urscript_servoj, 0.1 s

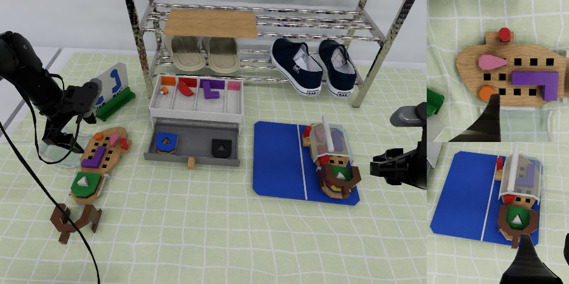R joints 4 54 -42 1 39 -1, 270 -278 205, 65 6 -76, 9 -100 0, 31. L joints 10 108 -85 -15 70 109, 382 321 103, 8 -22 -97, -100 4 -9, 77. Camera -20 18 579, 64 1 -77, 5 -100 2
servoj([0.0721, 0.9482, -0.7249, 0.0217, 0.6836, -0.0152]) # right
rq_move(177) # right
servoj([0.1710, 1.8848, -1.4822, -0.2690, 1.2182, 1.9028]) # left
rq_move(58) # left

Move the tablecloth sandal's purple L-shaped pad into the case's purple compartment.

rq_move(174) # right
servoj([0.1635, 1.9814, -1.4759, -0.2498, 1.2026, 1.8931]) # left
rq_move(55) # left
